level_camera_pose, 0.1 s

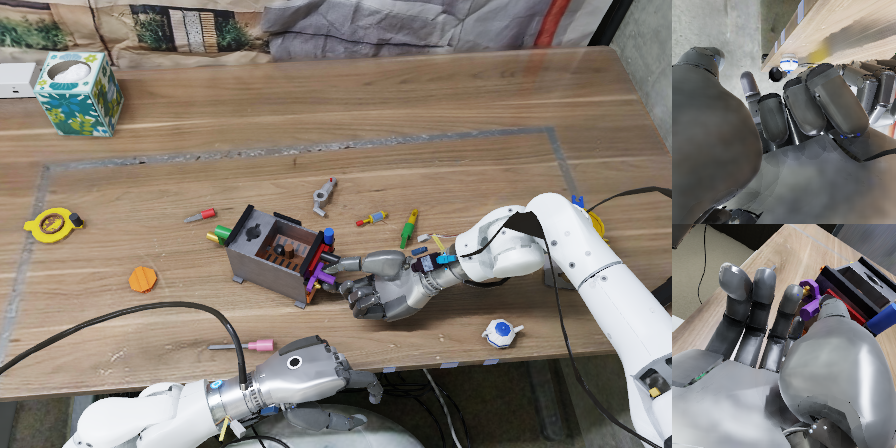R -12 796 416, -92 3 39, -7 97 -24, 27, tips -73 144 235, -74 182 232, -92 134 186, -105 129 163, -107 127 139. L 45 811 215, 63 77 -4, 55 -41 73, 21, tips -70 145 218, -68 177 218, -36 153 135, -15 153 131, 1 157 123. Camera 876, 0 84 55, 100 0 0
R497699354408503539493597476027t500500500i500500500m500500500r500500500l500500500 L511703304563577496555459573021t500500500i500500500m500500500r500500500l500500500

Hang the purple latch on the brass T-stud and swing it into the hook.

R503699353408503539493597476035 L511703304563577496555459573023
